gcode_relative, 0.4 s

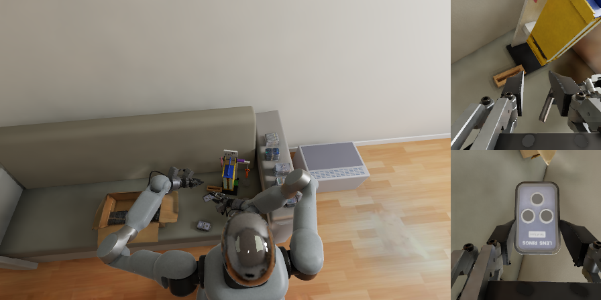R 469 121 168, 52 73 -44, 42 23 88, 51. L 532 176 271, 33 -65 -68, -67 -67 32, 32. Camera -102 50 1534, 56 -3 -83, -9 -100 -3

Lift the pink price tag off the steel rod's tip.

T1 G91 G1 X-35.4 Y-4.3 Z-28.1 A-1.8 B22.8 C-14.9 S10.0
T2 G91 G1 X17.9 Y-46.5 Z66.1 A7.3 B-9.6 C17.8 S25.5
